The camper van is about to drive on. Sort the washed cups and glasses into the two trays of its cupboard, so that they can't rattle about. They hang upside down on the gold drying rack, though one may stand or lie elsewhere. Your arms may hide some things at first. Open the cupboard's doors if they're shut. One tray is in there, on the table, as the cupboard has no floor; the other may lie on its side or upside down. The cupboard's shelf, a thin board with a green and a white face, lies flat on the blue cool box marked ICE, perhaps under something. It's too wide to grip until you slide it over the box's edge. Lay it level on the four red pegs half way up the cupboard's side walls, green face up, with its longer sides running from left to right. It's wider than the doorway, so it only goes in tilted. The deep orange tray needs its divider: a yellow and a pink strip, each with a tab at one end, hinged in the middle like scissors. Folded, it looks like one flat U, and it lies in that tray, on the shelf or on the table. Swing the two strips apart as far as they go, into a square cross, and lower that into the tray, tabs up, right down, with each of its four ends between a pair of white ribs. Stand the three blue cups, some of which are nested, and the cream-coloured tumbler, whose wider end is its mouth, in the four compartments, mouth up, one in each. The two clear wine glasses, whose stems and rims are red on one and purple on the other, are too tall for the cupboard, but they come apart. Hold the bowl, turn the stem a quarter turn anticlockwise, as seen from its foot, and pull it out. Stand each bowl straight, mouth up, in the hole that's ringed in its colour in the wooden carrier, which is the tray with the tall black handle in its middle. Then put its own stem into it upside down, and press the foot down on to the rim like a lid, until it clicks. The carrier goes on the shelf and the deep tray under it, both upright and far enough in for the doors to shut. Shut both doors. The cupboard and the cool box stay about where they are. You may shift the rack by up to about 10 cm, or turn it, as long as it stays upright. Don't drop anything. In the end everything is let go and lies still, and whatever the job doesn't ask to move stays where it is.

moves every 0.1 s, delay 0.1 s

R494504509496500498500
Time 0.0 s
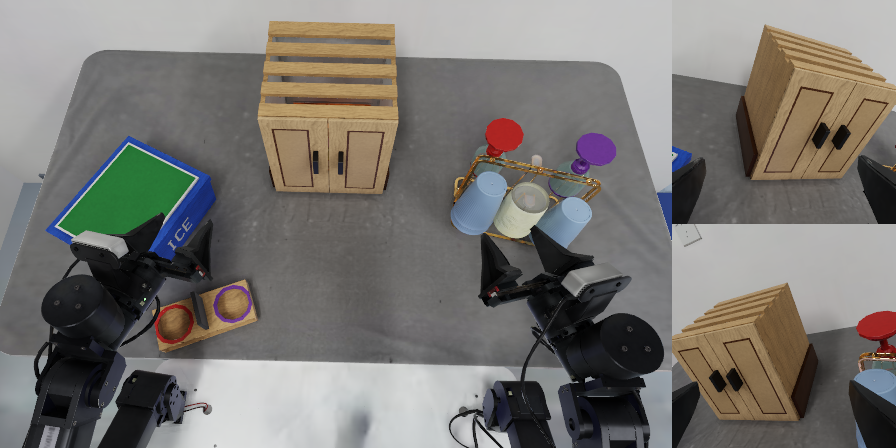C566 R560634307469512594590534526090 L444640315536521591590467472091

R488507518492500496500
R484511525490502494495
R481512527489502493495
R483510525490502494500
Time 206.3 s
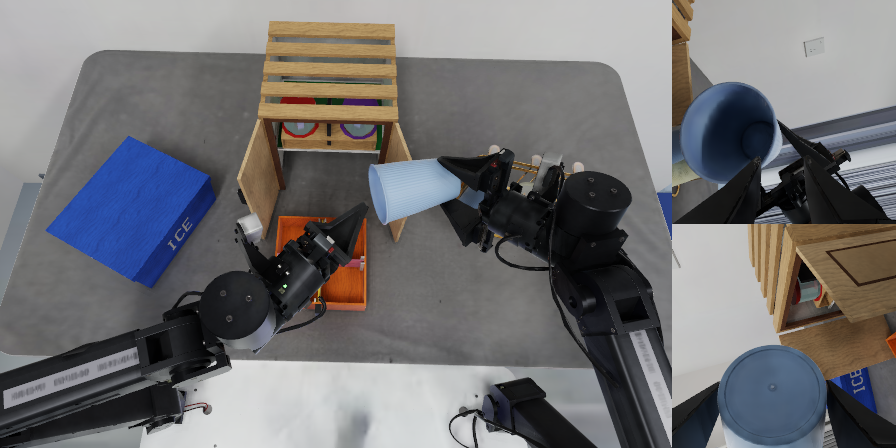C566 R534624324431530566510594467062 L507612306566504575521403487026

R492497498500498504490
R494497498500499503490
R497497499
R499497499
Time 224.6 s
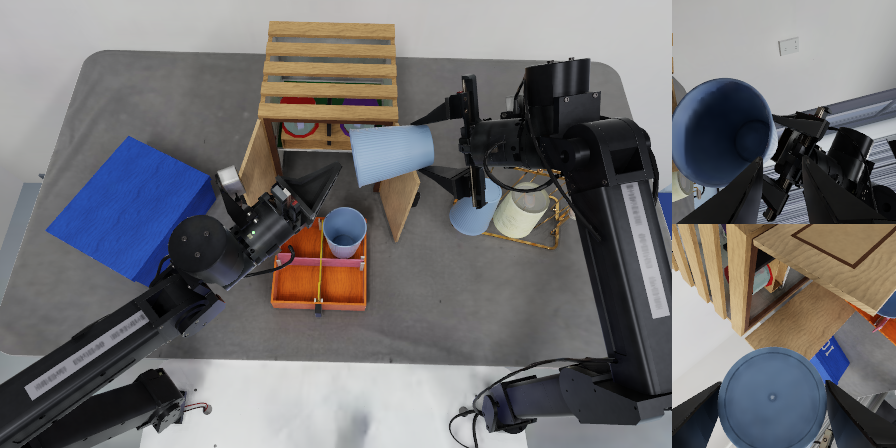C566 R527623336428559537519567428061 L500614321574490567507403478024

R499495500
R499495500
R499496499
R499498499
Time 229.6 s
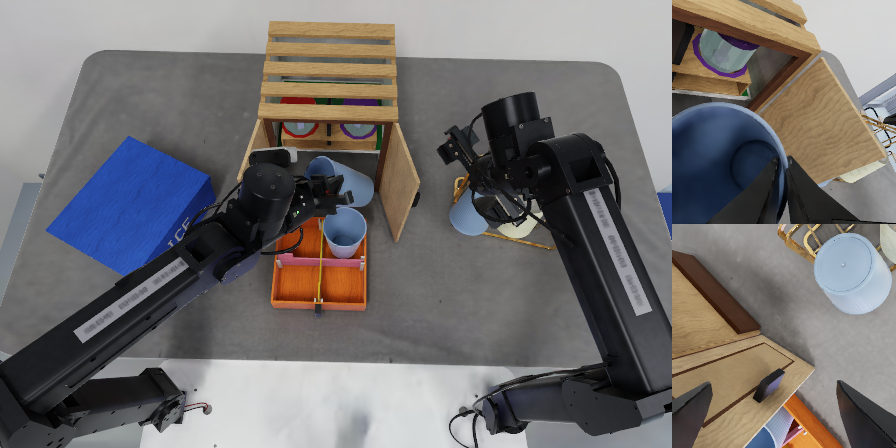C566 R552651336496591542562535430075 L501646335558548566579447469005

R520521508503501477500 L484516495501503522496
R520521507503502477500 L483516495500504522496
R520520507502502477500 L482515494499505521496
R520519508502502478500 L481514494499505521496
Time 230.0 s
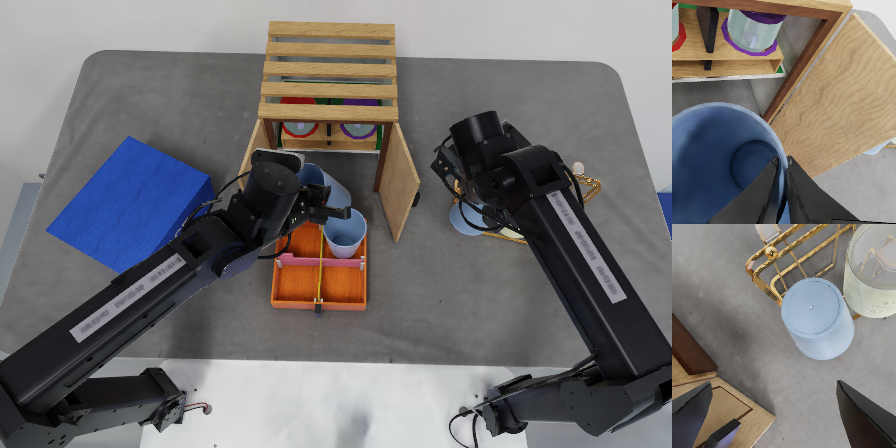C566 R557659337518589542569519430075 L496650333549560563587467464005

R519518507502501478500 L481515494499505521496
R518516507503501479500 L482516494499505521496
R515512506503501482500 L486521494498505521496
R512508505502501485500 L489524493497506521496
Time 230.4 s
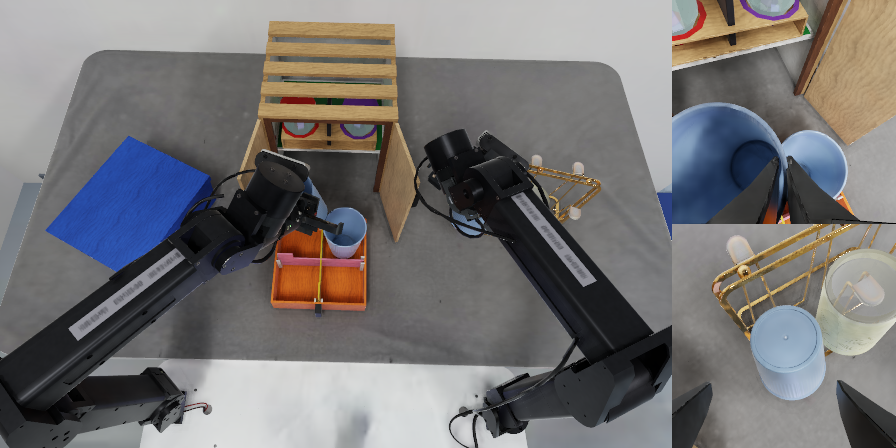C566 R564668339542580542571500430075 L489657330535573559590491457005

R508502503502501491500 L494525494497505517496
R505499501501501496500 L497521496498504513496
R503497501 L499517498498503510496
R503497501 L499514499498502508496
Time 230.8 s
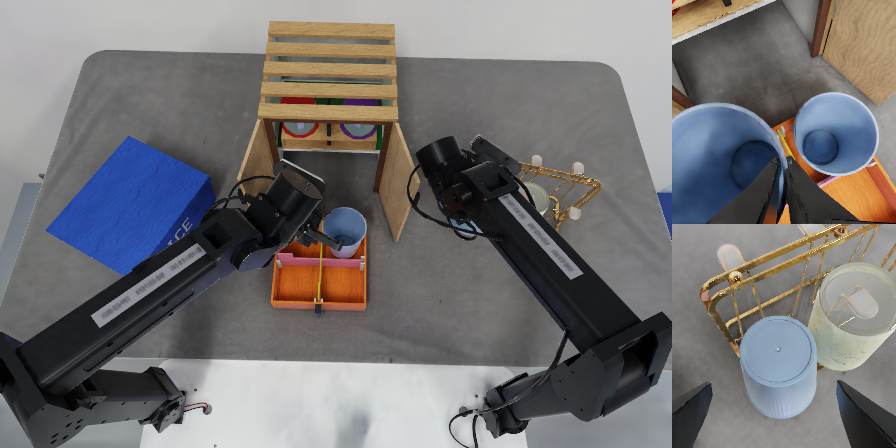C566 R565669340546578543571496430075 L489665328526580554587505451005

R503498500 L499511499499501507496
R503499499 L500508499500501505496
R503499499 L500508500500501504496
L500508500500500504496
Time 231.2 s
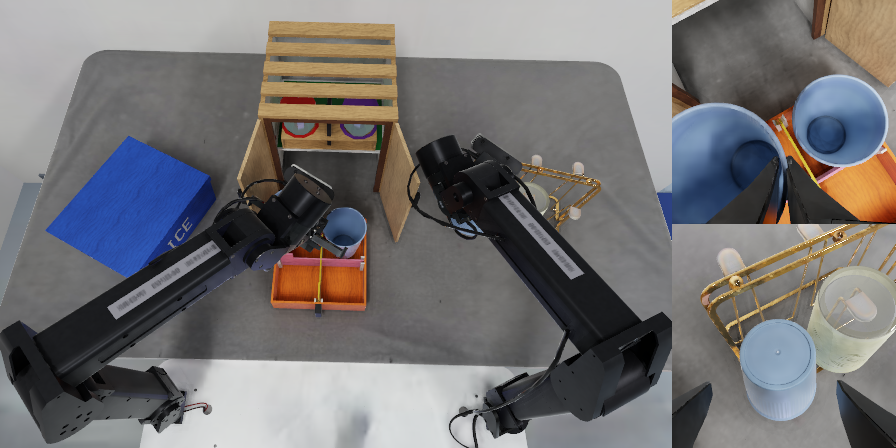C566 R565669340547577543571496429075 L489668327523582552585509448005

L500509500499500505496
L500508500499500504496
L499505500
L498501500
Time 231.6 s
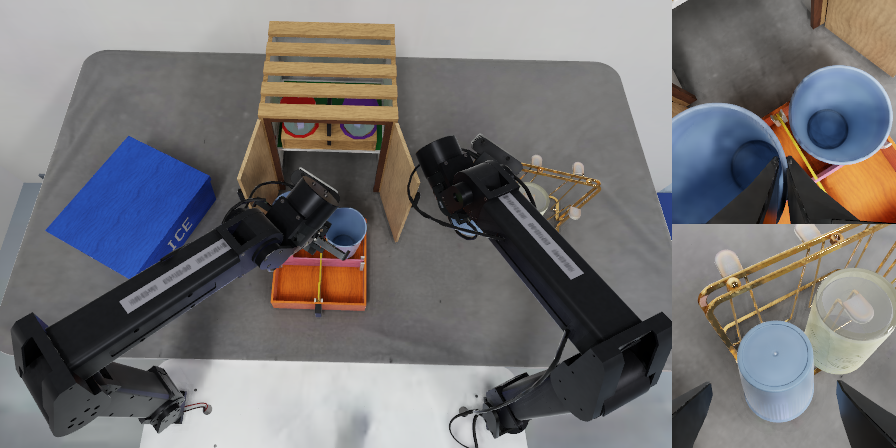C566 R566669340548577543571495429075 L490671327520584550584512447005

L498501501
L498501501
L498501501
L498501501
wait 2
